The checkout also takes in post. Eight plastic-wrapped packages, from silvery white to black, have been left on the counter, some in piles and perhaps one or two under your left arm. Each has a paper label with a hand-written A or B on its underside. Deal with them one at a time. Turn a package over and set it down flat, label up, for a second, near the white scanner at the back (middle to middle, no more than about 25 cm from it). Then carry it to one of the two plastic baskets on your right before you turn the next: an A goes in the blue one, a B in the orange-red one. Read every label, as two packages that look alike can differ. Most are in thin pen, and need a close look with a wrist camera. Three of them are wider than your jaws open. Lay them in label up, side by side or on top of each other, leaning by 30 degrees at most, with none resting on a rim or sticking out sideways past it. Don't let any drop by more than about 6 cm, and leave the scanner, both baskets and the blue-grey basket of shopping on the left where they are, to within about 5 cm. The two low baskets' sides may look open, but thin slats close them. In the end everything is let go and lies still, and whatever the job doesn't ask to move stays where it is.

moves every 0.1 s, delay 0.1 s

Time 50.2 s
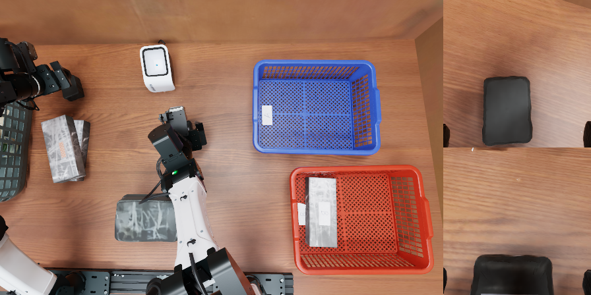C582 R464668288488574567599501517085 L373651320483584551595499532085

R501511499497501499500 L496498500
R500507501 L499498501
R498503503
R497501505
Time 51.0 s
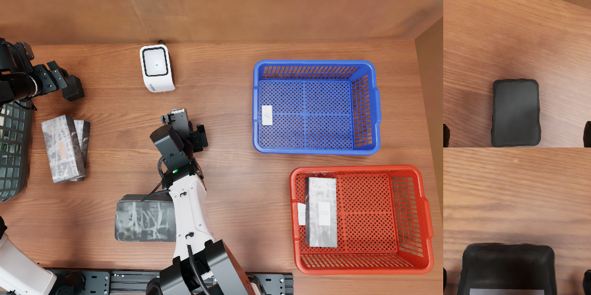C582 R465672287489576564599500517085 L371650320481584551594500534085

R496495507
R497496505
R499498503
hold
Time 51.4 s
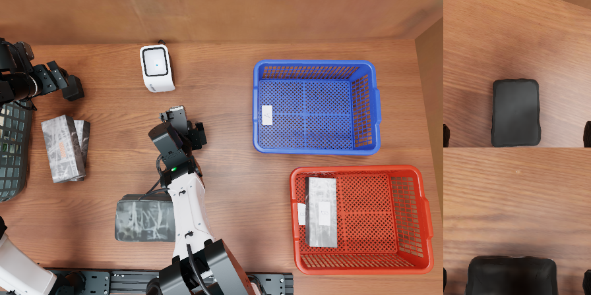C582 R464671288489575565599500517085 L371650320481584551594500534085

hold
hold
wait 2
R500500500500501500460
R500500500500500500460
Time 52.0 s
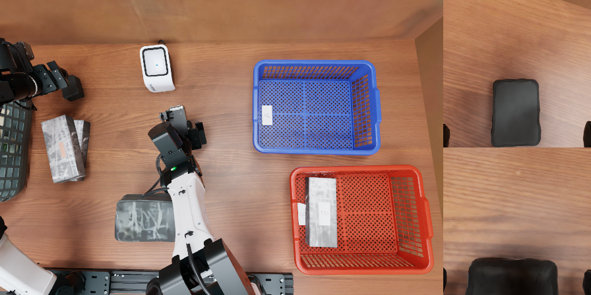C582 R464671288489576565599500517074 L371650320481584551594500534085

R500500500500500500460
R500500500500500500460
R500500500500500500460
R500500500500500500460
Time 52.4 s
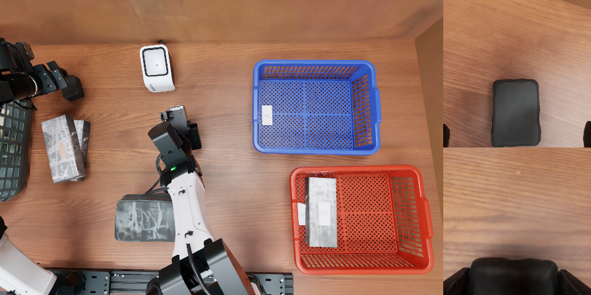C582 R464671288489576565599500516053 L371650320481584551594500534085

R500494500
R500488500
R501476501
R503463502
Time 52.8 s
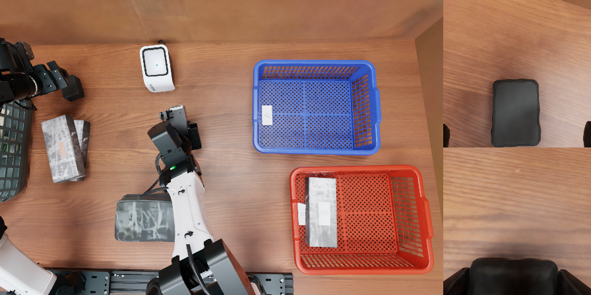C582 R464671288490577563599500516053 L371650320481584551594500534085

R511449507504501501490
R517435513506501503490
R531424523508502504490
R545420529508502504490
